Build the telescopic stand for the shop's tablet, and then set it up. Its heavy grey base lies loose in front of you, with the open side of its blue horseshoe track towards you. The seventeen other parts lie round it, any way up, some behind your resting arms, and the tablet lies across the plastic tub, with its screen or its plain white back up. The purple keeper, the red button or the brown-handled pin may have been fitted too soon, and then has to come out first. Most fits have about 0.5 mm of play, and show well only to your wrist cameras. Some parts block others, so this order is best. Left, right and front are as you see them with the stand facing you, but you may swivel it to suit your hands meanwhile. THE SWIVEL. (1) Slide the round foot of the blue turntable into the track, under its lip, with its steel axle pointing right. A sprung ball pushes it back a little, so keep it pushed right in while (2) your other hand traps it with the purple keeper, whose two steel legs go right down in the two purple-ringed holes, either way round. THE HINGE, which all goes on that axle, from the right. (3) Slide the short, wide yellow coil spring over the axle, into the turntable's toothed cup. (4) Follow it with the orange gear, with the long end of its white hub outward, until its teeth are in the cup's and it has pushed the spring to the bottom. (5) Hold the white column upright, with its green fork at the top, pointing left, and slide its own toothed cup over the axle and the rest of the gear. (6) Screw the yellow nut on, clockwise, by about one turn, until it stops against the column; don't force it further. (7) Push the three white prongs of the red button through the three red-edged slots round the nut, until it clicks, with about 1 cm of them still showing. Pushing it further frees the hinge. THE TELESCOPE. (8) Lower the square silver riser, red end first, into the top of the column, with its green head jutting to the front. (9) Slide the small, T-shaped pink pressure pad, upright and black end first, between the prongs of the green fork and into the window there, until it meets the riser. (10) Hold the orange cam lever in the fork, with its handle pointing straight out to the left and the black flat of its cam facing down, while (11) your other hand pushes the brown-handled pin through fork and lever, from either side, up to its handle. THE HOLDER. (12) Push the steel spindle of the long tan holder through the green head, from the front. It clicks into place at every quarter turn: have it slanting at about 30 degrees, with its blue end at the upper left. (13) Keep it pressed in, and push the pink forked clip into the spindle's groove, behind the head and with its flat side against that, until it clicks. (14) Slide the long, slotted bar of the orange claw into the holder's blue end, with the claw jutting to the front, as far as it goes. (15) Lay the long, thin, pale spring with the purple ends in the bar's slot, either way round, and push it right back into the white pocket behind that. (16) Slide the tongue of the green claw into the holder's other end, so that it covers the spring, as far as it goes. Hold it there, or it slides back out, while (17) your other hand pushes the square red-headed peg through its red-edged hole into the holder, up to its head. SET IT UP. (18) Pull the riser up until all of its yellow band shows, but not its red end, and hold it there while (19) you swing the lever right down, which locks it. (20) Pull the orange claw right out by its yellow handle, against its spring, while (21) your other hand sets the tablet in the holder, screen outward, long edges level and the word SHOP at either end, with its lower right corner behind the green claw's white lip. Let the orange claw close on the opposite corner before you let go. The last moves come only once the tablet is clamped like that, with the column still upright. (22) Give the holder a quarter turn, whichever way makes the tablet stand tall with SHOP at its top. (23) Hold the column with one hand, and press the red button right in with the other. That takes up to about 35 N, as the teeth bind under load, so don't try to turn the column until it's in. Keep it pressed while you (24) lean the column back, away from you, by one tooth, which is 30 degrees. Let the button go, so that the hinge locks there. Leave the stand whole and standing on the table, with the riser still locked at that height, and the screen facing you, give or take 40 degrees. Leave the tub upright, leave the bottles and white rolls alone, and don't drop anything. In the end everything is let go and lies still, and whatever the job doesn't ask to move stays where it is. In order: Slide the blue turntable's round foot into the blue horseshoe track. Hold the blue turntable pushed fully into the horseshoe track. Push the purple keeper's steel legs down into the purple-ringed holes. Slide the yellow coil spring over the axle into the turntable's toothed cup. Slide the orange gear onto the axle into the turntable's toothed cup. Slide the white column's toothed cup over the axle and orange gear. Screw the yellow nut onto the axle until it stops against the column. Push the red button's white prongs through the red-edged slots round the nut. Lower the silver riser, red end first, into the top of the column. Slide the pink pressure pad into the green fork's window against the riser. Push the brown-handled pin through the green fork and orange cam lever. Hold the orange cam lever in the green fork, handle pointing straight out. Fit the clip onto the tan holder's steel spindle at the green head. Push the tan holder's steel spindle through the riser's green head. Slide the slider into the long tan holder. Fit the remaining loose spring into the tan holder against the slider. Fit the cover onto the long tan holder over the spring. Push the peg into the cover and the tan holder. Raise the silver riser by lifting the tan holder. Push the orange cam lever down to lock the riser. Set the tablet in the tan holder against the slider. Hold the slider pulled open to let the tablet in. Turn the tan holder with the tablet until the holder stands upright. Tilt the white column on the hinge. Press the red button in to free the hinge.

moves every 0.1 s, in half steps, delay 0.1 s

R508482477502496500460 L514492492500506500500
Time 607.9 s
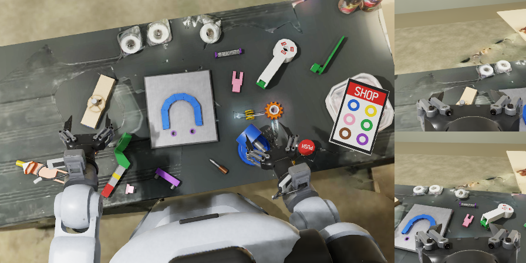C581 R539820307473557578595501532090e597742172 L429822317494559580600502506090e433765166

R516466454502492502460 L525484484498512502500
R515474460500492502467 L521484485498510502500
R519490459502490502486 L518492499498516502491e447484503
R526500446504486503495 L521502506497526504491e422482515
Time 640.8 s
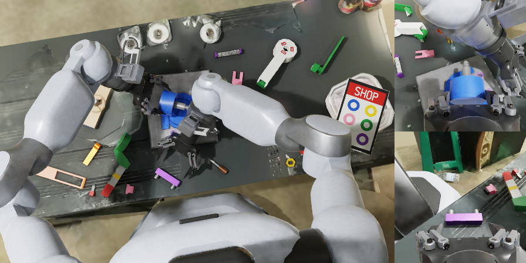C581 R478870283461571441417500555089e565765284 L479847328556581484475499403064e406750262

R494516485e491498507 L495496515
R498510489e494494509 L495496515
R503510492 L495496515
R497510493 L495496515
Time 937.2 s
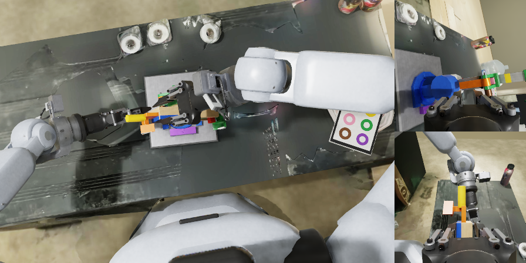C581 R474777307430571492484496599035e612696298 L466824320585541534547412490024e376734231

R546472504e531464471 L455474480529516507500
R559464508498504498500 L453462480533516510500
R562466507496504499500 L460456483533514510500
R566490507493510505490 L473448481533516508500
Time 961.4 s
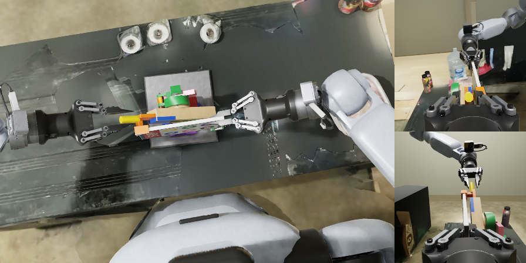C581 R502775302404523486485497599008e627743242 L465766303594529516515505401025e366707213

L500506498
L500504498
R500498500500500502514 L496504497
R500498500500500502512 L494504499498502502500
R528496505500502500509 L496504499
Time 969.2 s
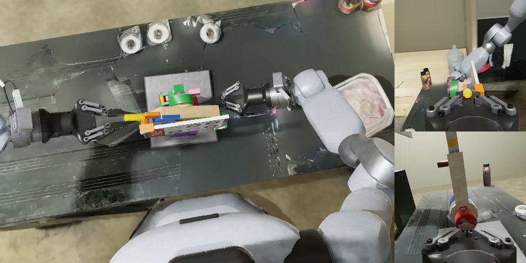C581 R500845328404526494496511599000e591765270 L467766303593534515515503401015e366707214

L566440503501502518490
L579440503501504516490
L581450504501504516490
L555468499502502511490
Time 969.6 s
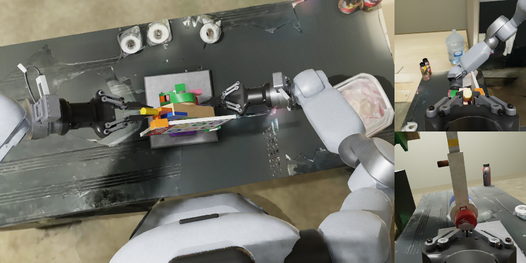C581 R500845328404526494496511599000e591765270 L477758305586548515515503401015e366706217

L555478501502502511490
L564484505499500516490
L553486501502502511490
L550494503500502512490
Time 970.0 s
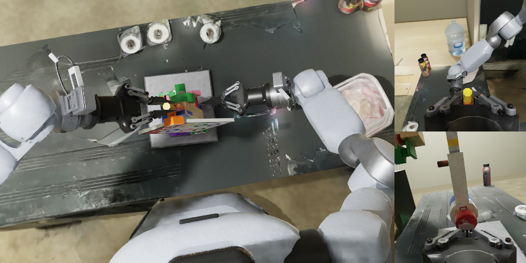C581 R500845328404526494496511599000e591765270 L488754306581557515515504401015e367710228

L564502507497500518490
L550502503500502512490
L546510502500502512490
L558518508497500516490
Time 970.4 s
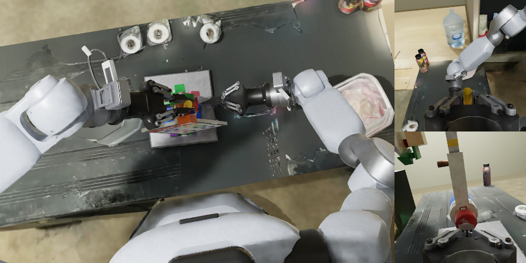C581 R500845328404526494496511599000e591765270 L498754307575565514515504401015e371712241

L546516504498502512490e518440574
L532522503500502514490e519422566
L535526506498500514490
L534528502498500514490
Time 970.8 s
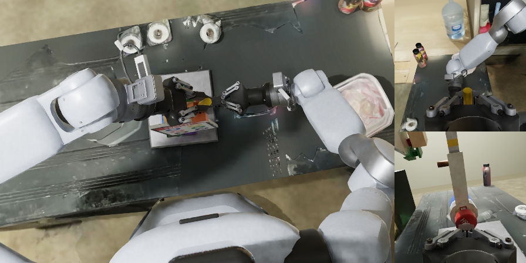C581 R500845328404526494496511599000e591765270 L508757309569571513514504401015e376703255

L516516503499500508514e520458536
L502508500499502504511e506478511
L498502502500500500508
hold
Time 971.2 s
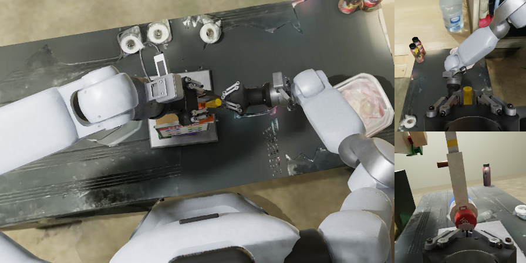C581 R500845328404526494496511599000e591765270 L511760309566575512514504401024e379695262

hold
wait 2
L490488496
L481476495
L474468496e486454477
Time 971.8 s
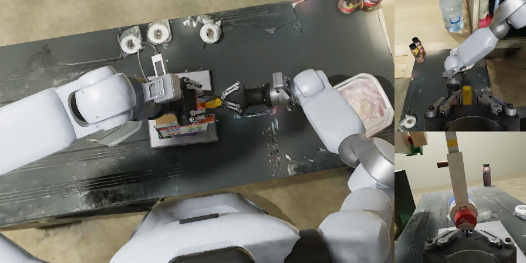C581 R500845328404526494496511599000e591765270 L509759309566574512514504401024e379694261

L474468496e488446476
L482482499
L494494499
hold
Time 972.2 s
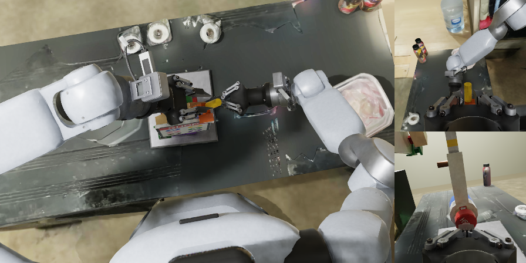C581 R500845328404526494496511599000e591765270 L505754308566574513514505401024e376688257

hold
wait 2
L479484503501498496518
L456466507501494494518
L440480528502488488513
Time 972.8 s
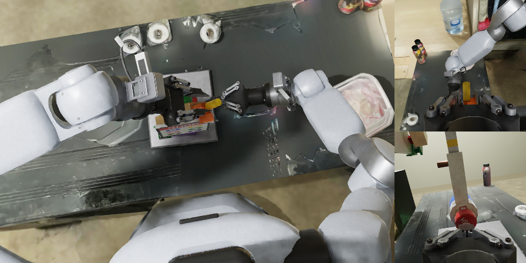C581 R500845328404526494496511599000e591765270 L503752308567573513515504401034e375688253

L443498539505488483500e471500432
L440516542503486482500e476504437
L438526540502486486500
L439534538502488486500
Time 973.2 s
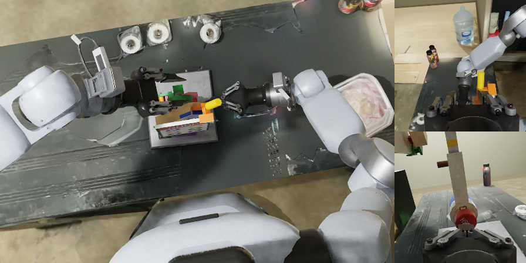C581 R500845328404526494496511599000e591765270 L492751315574564521523505403042e369688241

L437538536502488486500
L457526523499492492500
L466536519499494494500
L466546523503498492500
